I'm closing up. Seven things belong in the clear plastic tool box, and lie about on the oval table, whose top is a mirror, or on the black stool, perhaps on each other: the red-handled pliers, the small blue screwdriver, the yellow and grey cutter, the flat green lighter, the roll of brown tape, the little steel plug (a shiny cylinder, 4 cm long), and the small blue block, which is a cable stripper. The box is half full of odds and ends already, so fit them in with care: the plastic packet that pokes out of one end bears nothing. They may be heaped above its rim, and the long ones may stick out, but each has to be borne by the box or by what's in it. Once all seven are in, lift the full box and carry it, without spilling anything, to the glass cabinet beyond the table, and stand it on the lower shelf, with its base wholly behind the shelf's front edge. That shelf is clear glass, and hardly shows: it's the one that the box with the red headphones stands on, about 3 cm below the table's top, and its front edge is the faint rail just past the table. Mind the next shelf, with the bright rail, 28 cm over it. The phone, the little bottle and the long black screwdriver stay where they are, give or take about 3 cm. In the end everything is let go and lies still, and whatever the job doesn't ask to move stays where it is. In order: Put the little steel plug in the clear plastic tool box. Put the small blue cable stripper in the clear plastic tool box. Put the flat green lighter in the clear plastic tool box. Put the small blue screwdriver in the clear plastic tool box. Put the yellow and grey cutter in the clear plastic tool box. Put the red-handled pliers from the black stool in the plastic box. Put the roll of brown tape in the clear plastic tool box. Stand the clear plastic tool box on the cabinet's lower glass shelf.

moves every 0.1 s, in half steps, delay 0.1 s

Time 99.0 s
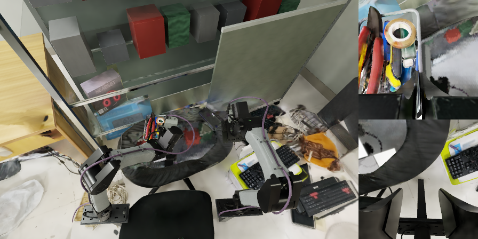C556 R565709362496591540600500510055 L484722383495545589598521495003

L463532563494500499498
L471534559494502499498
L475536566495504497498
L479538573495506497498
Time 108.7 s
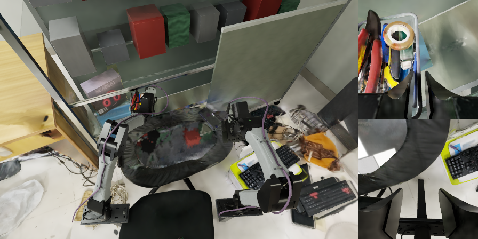C556 R565709362496591540600500510055 L455739441492546588598518500016

L499500496
L498496500
L498496500
L498496500
L500496500
hold
L500496500
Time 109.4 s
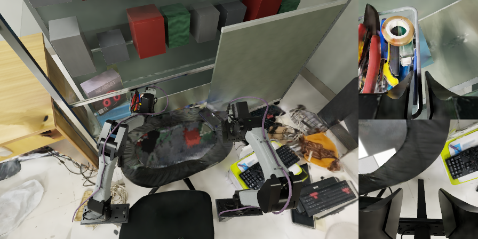C556 R565709362496591540600500510055 L454740440491548587598519499016

L500496502
L500494502
L500494502
L504480499
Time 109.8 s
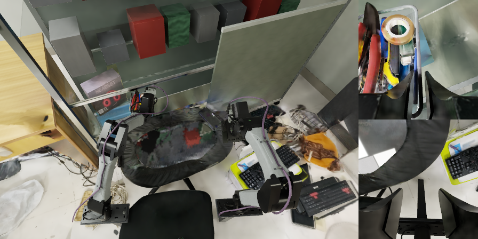C556 R565709362496591540600500510055 L454740439491549587598519499016

L507464496
L511450490
L513436489
L520426468507500498500
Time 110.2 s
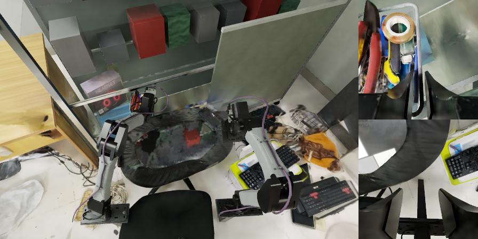C556 R565709362496591540600500510055 L454740438490551585598520499016

L528418454511500497500
L533420434514500495500
L536432422514500495500
L529450441514500495500
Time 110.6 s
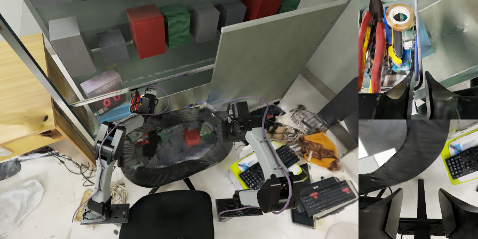C556 R565709362496591540600500510055 L456735430490553584598520499016

L527464441513500497500
L519462441516496496500
L509454455518494494500
L514428462522494493500
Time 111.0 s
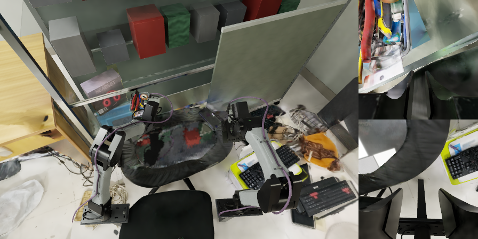C556 R565709362496591540600500510055 L460737417491556582597522495016

L516416471525494492500
L513420466522494493500
L511428472520494493500
L509424471518494494500
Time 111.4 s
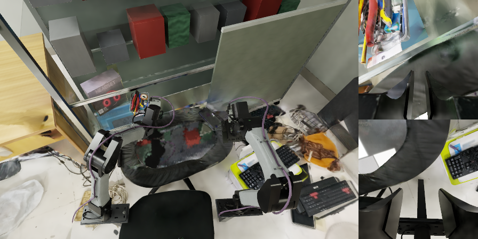C556 R565709362496591540600500510055 L463731410492554584598521496016

L507416465516494496500
L501428471513494497500
L498444483511496497500
L492468492509494498500
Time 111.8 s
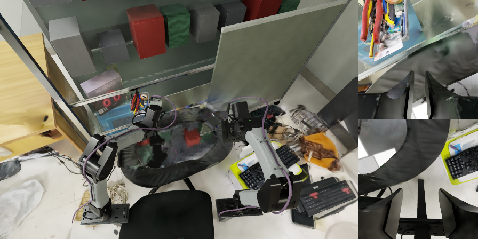C556 R565709362496591540600500510055 L465722406493550586598519497016

L489484495506494500500
L490484498506494500500
L492482498509496498500
L494480499509496498500
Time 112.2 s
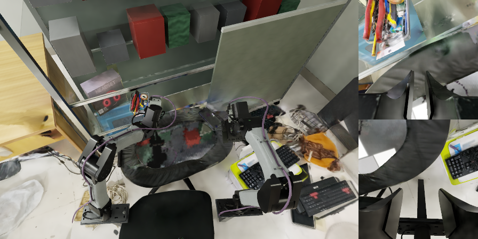C556 R565709362496591540600500510055 L464722405492551586598520498016

L498480501509498498500
L504476507509498496500
L506482508507500496500
L507490506
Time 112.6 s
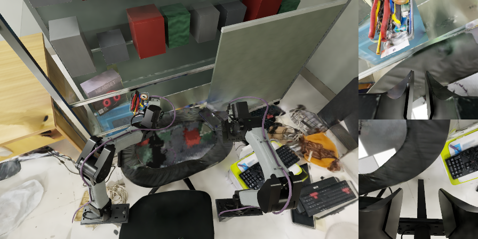C556 R565709362496591540600500510055 L463720405490549587598520500016

L505496503
L504498501
hold
hold
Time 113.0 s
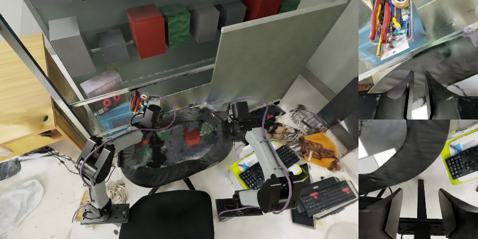C556 R565709362496591540600500510055 L464719405491548587598519500016

hold
hold
hold
hold
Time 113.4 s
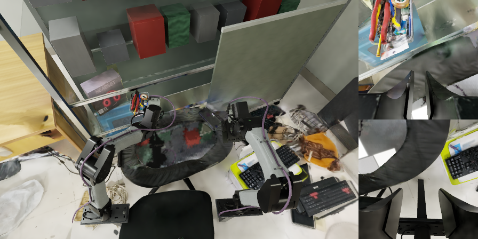C556 R565709362496591540600500510055 L464719405491548587598519500016

hold
hold
hold
hold
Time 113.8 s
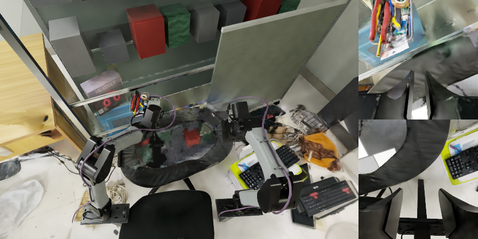C556 R565709362496591540600500510055 L464719405491548587598519500016

hold
hold
hold
hold
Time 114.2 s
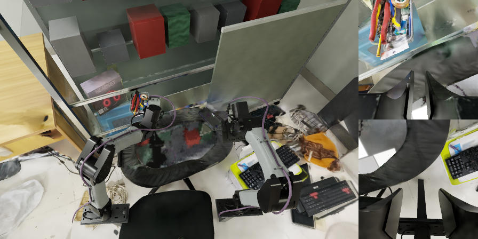C556 R565709362496591540600500510055 L464719405491548587598519500016

done
